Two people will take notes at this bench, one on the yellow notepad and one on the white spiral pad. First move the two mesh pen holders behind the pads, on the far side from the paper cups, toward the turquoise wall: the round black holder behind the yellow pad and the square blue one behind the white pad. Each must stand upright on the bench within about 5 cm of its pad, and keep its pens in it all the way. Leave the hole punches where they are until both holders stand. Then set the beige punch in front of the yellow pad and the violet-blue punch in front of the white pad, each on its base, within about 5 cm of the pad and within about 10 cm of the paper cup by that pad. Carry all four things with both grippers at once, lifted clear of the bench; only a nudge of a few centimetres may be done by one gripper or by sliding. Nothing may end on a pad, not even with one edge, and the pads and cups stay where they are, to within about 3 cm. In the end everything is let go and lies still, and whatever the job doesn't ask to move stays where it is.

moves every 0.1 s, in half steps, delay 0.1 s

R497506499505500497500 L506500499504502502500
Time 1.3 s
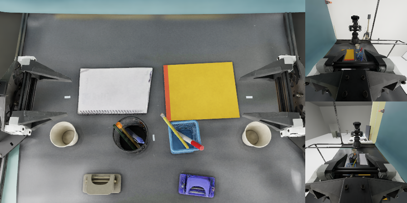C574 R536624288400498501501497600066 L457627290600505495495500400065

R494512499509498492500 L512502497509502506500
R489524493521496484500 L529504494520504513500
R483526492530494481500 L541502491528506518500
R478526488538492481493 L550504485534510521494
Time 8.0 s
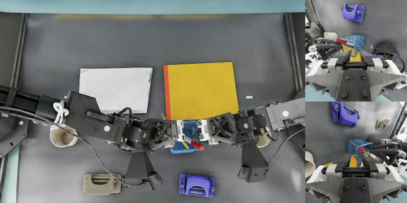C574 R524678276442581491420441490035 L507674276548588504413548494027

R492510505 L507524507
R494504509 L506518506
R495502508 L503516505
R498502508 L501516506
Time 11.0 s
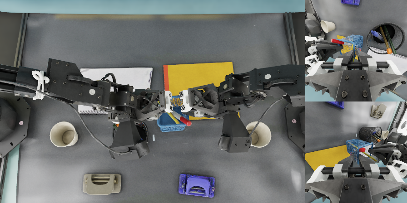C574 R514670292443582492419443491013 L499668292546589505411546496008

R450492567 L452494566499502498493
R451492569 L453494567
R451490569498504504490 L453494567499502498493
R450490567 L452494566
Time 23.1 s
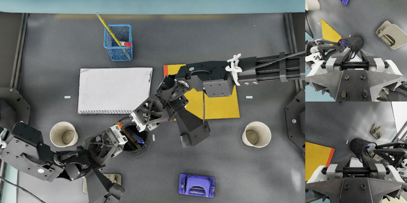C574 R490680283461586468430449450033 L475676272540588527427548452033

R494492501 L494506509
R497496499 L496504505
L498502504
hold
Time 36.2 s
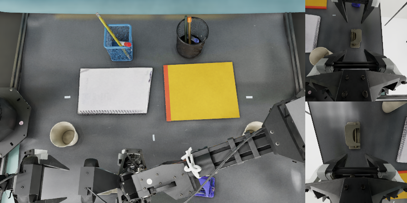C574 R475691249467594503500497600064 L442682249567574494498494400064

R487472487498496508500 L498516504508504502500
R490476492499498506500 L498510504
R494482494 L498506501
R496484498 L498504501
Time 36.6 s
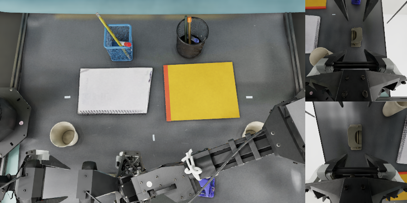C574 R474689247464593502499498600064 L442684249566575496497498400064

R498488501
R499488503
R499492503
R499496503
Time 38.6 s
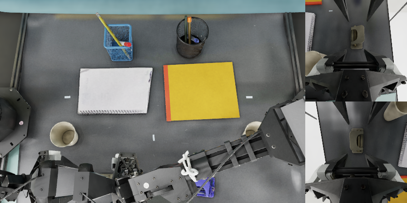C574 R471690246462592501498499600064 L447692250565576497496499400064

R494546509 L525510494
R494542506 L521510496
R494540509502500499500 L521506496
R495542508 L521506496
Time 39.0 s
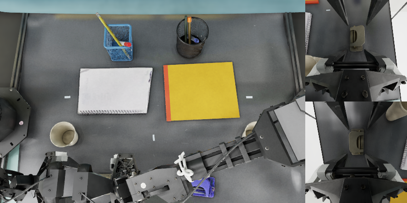C574 R469693246461592500498499600064 L449695249565576497496499400064

R498544508 L521506496
R503546508503502493500 L517502497
R504540507500502493500 L513500499
R504532507501502494500 L509500499
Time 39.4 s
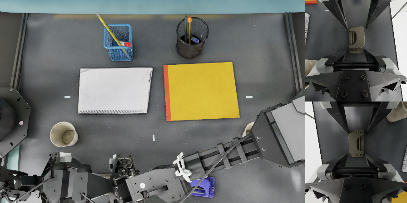C574 R468695246460592501497498600064 L451696249566575496495499400064

R503530508 L507498500
R501528506 L506500501
R503532505 L506500501
R503520505 L506500501
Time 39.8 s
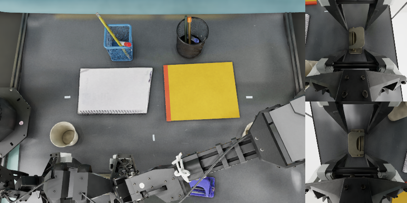C574 R469697246461592501497498600064 L452696249566575496495499400064

R500514504 L506498501
R499506503 L504500502
L506498501
L504500502
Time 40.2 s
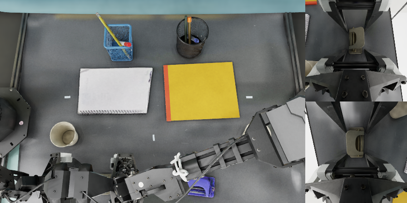C574 R469699247462593501498498600064 L452696249566575496495499400064

L504500502
hold
hold
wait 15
R502500499500500500460 L503498501500500500460
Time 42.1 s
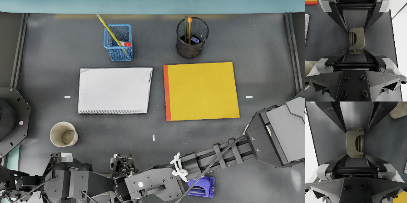C574 R469699247462593501498498600064 L452696249566575496496499400064

R502500499500500500460 L503500501500500500460
R500498500500500500460 L500500500500500500460
R502500499500500500460 L499500498500500500460
R502500499500500500460 L499500498500500500460
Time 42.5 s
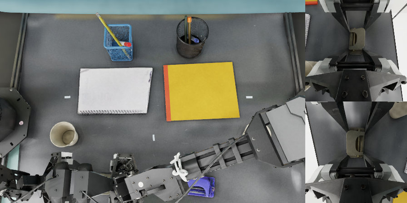C574 R469699247462593501498498600050 L452696249566575497496499400050

R502502499500500500460 L499500498500500500460
R500490500 L499490498
R500482500 L499480498
R506458501 L503458498
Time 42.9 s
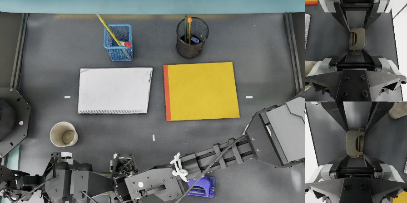C574 R468699247462593502498497600050 L452696249566576497496500400050

R512436500 L509438499
R536436513497498499490 L535436507
R559446522 L557446516495498496490
R548462520 L548464512
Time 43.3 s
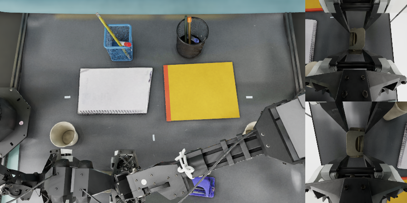C574 R472692249463593502498497600050 L455689251565576498497500400050

R553476521498496501490 L553476514498498497490
R565484525 L566482518497496495490
R578486534498494501490 L577486525497496495490
R555492524 L555490515
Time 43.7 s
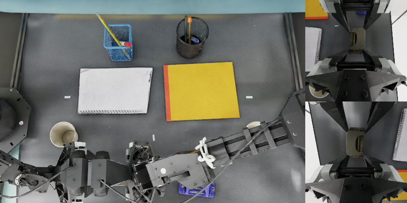C574 R482689254463593501496497600050 L465687256565576499499499400050

R555492524 L555492515499498498490
R565494528500496500490 L564492519
R577496537 L576492528498496497490
R555496524 L552492519
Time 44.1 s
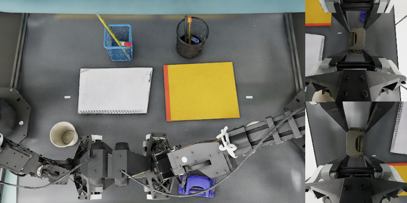C574 R492689259463593500494498600050 L475687260565576500501499400050

R554494523498496501490 L554492518
R565494528498494501490 L566490518498498497490
R578496534 L578492527499496498490
R554496525 L553490516
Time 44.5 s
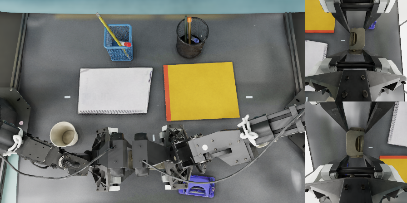C574 R502689264463593499492498600050 L486687265566576501503499400050

R555498524500496500490 L553492516499498498490
R561496530 L564492519498496497490
R576498535500494500490 L576492528
R551498525 L551492518
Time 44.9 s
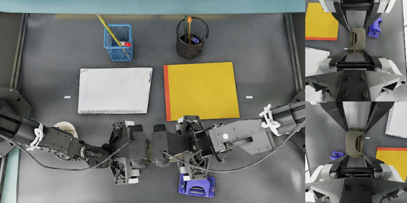C574 R513689269463593498490498599050 L496687269566575503505499400050

R553500524 L553492516499498498490
R562498527499496503490 L563492517
R574500531 L575492526499496498490
R551500525 L552492519
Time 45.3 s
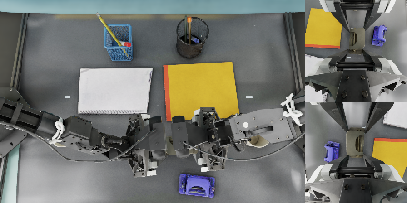C574 R523689274463593498488498599050 L507687274565576504507499400050

R546508521498496501490 L548498512
R549514521 L550504511498498497490
R550518523500496500490 L551506518
R532512513 L531502509
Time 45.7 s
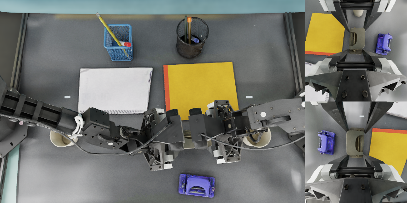C574 R532691278463593497486498599050 L515689278566575505509499400051

R519520507 L520508502
R512526504 L512516497
R509530504 L512516497
R509532504 L512512500
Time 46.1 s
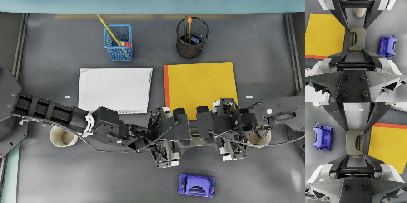C574 R535693279462592497485498599050 L519692279566575505509499400051

R509532504 L511506498
R509526504 L509502499
R508526502 L509498499
R508528502 L509500499
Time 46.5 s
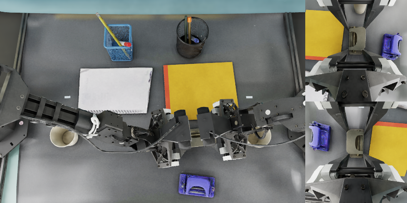C574 R535696279461592496485497599050 L519696279565576505509499400051

R507532503 L506504499
R504526502 L506502499
R504520502 L503500498
R503516501 L505500497
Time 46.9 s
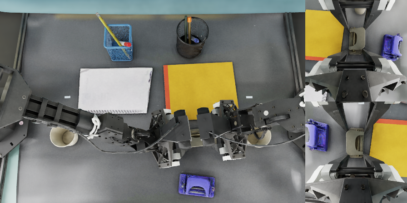C574 R536698280462592496486498599050 L520696279566575505510499400051

R503514501502498499516 L503500498500500500516
R501514502500498500516 L503500498500500500516
R503514501501498497513 L503500498500500500513
R508514502
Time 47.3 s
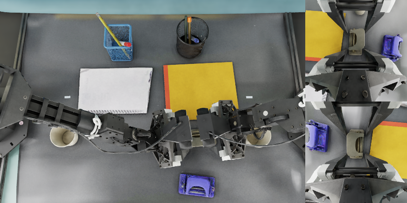C574 R535698280460592496485497599063 L520696279566575505509499400063

R508510502
R506504501
R506504501
R506504501
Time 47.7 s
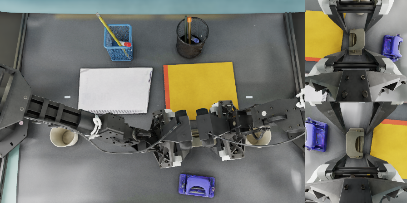C574 R535699280462592496485498599064 L520696279566575505509499400064

R506504501 L498500497
R504504500
hold
R506492501 L492494498
R511486503 L486486497
R516464499499500503500 L470470490
R517442494500502507500 L460450485498502501500
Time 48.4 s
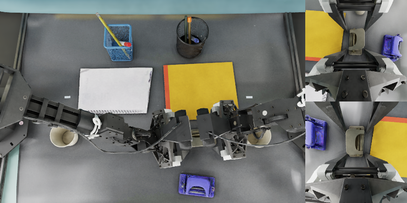C574 R537699280464593497485498599064 L519696279566575506510499400064

R519442467500506514500 L465442463500506507500
R521448440499508522500 L478432438497512511500
R515466441501500521500 L491436440494508506500
R512474436502500525500 L504436431490508506500
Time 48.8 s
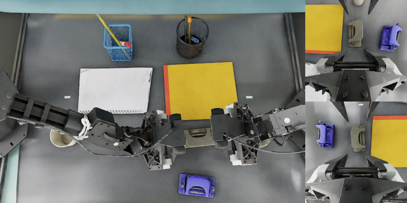C574 R541691275458591499493498600064 L512694277558582506506503400064

R511476432501506528500 L509434428492512510500
R513474419502500529500 L510432423493514511500
R515474415504498528500 L510434418493514511500
R512474422504500528500 L509436416493514511500
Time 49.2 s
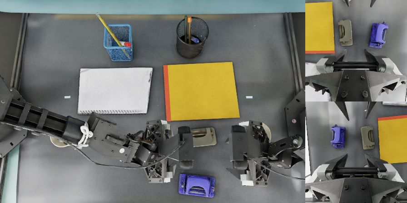C574 R543687264446584503502498600064 L511690268548588501499502400064

R513478430504500526500 L507446425496514512500
R509484447504500518500 L506458442497510507500
R501486452503500517500 L508466448496510505500
R495488454501502516500 L511470453498510504500
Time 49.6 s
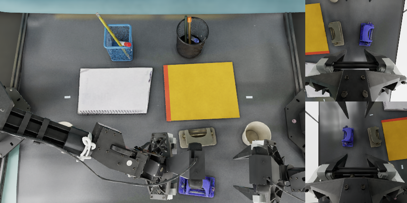C574 R546685254436577506506497600064 L511686259539592497494500400064

R494490457501502516500 L510474456498510504500
R493490459500500514500 L508474457497508502500
R494490464500500512500 L509474461497508499500
R494488468499500510500 L508472464496508498500
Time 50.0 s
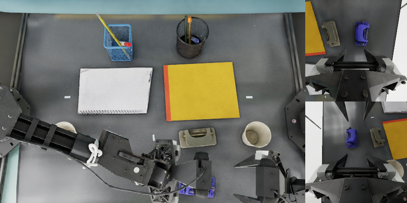C574 R546685249432572510510496599064 L511686254533594496490499400064

R490492473498498508500 L510476470498506497500
R488496477497498507500 L514480473497506495500
R486500481497498507500 L514484473497506495500
R488498481497498507500 L513482475497506495500
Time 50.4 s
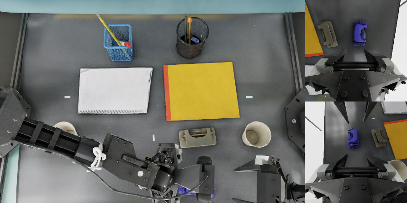C574 R545686247430570510511496599064 L512687252531595495489498401064

R490494485 L510476478499506494500
R493490485 L508472479497504492500
R493490485 L508470479497504492500
R494490487 L508470479497504492500
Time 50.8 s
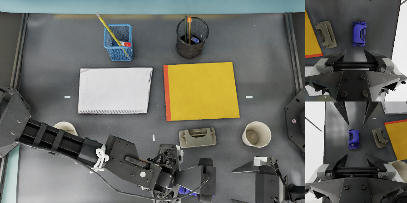C574 R544687246429570510511496599064 L512688252530595495489498401064

R494490487 L509470480497504492500
R496492490 L508470479497504492500
R499494494 L507474484499504494500
R501496494 L506476491499502494500
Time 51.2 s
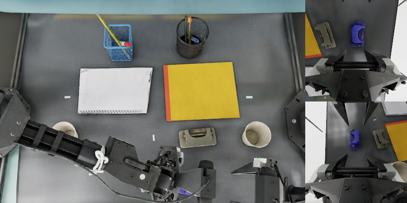C574 R544686245428569510511497599064 L512688250530595494487498401064

R501496497 L508478497
R499496498 L504482500
L503486501
L503492501
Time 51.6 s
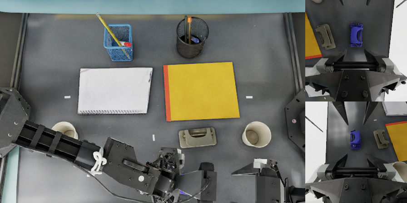C574 R544686245428569509510497599064 L513686249532594494487498401064

hold
hold
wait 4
R487514501 L504512500
R475524502 L508524497
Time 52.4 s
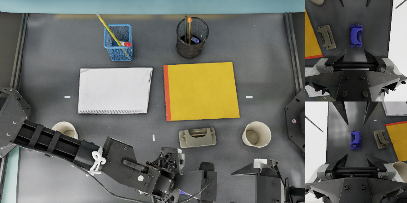C574 R543685244428568509510498600064 L513685249533594493487498401064

R463538505 L513538499
R462542507 L512552500
R465540505 L508560502
R471534506 L507554503
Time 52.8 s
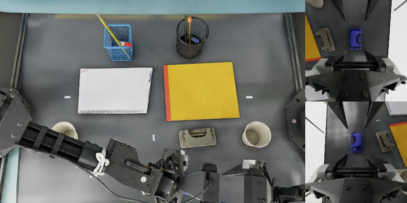C574 R538690244427568508510499599064 L516687248535593492486497401064

R477526505 L504550502
R483522503 L502544503
R484520505 L503540505
R487520506 L503538505
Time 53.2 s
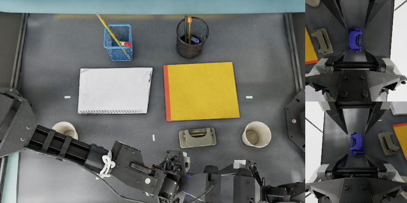C574 R534694245427568508510498600064 L517691248535593492486497401064

R487518506 L501538506
R489518505 L500538504
R490518506 L499538506
R493512507 L498534508
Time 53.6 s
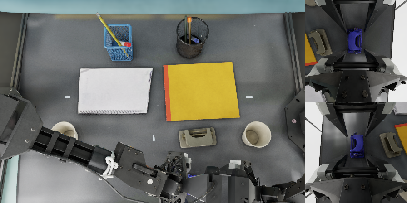C574 R532696244427568508509498600064 L518693247535593492486497401064

R497510507 L497532507
R499506506 L495528508
R501508506 L495526508
R501508506 L496528509
R501506506 L495528508
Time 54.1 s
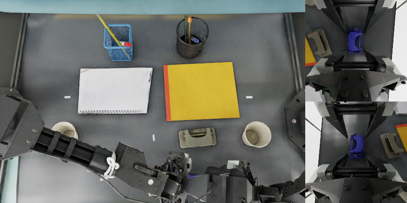C574 R531697245428568508509498600064 L518694247535593492486497401064

R501506506 L497522507
R501504506 L499510506
R500502504 L500506504
R501500502 L500504504
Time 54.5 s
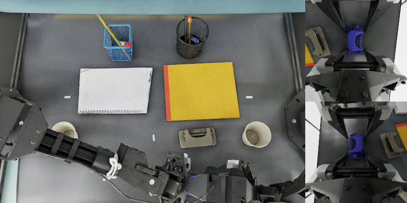C574 R531697245428569509510498599064 L518696248533594493486498401064

hold
hold
hold
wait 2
R501500502501500502460 L500500500500502500460
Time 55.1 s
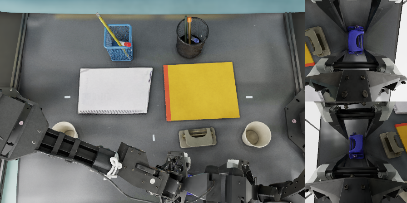C574 R531697245428569509510498599064 L518697248533594493487498401064

R500500500501500502460 L500498500500502500460
R501502502502500499460 L499498498500502500460
R501502502502500499460 L500498500500500500460
R501500502500500500460 L499498498500502500460
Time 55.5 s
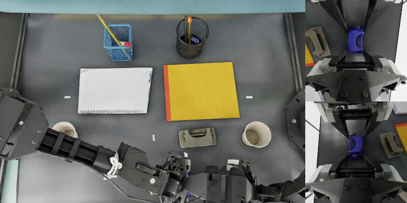C574 R531697245428568509511498599052 L518697248533594493486498401052

R500492500 L500490500
R501484502 L500480500
R502458499 L499456498
R501434497 L497432495
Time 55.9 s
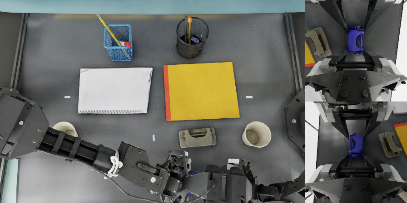C574 R531696246428569510511497599052 L518696249533594494486498401052

R485424502 L484422501
R472428508 L469424507
R451450519 L447448521
R434468530498500504490 L433468533
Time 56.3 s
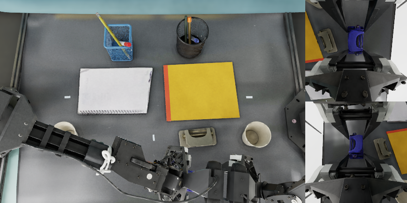C574 R529687248429569510511497599052 L516686251533594494486499401052

R438482529 L436482530
R435488529 L433488533499502498490
R430496532499502503490 L428494536
R425496535 L424498541500504500490
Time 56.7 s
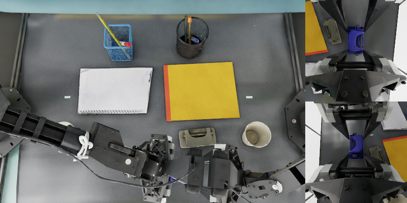C574 R519685255428569511512497599052 L506684258533594494485499401052

R425498535 L424498541
R425500538 L422498542
R426500537498500501490 L424502541
R426502537 L424502541498502501490
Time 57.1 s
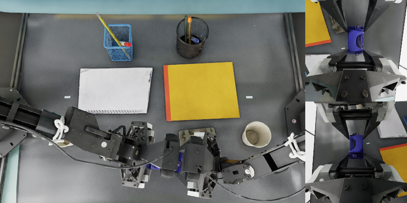C574 R507685262428569512513496599052 L493685266533594493484499401052

R425500535497500502490 L422502542
R429500537 L425502542499502498490
R426500537498500501490 L425502542
R426500540 L422504542500504500490
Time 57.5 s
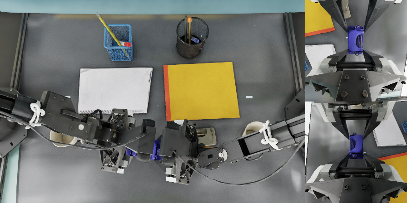C574 R494686270428568513514497599052 L481686274533594493483499402052

R428502536498502501490 L426504540
R434510534 L432516538
R443518529 L439522531
R452518525 L449522525
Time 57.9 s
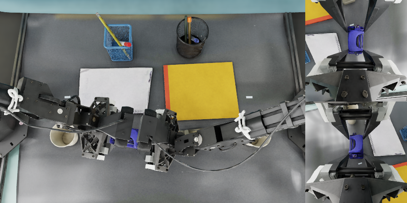C574 R483688278428568514516497599052 L470687281533594492481499402052

R467522511 L465526515
R480524506 L479530508
R487524501 L487530501
R492524498 L488530500
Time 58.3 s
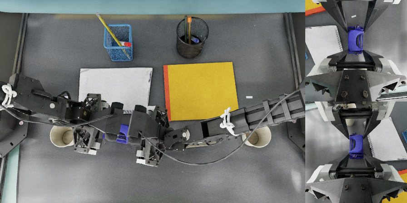C574 R478692280428568514516497599052 L465691284534594492481499402052

R493518500 L488530503
R493512497 L492524503
R494510499 L491524501
R493510497 L491526501
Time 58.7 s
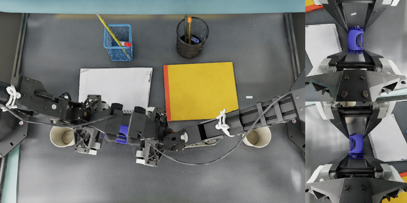C574 R478696281428568514516496599052 L465694284534594492481499402052

R493512497 L491528501
R493506497 L493522500
R495504496 L493518500
R496504498498500501514 L493514500499502503514
